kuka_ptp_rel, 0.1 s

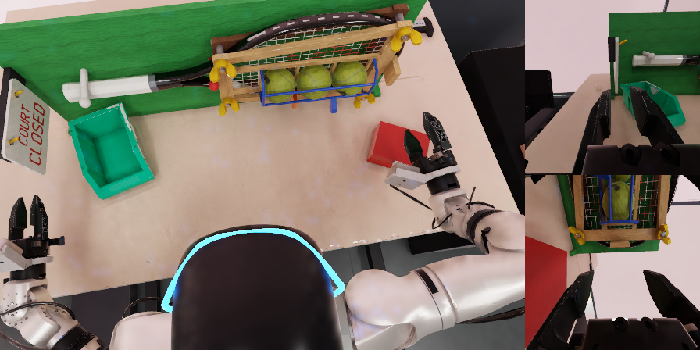R joints -67 -96 122 5 10 -14 -68, 300 -326 140, 99 14 2, -2 -2 100, 70. L joints 13 29 50 -1 -40 2 -43, 231 381 150, 99 3 13, 2 -100 1, 23. Camera 59 -4 692, 31 -4 -95, -11 -99 0

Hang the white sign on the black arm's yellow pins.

END
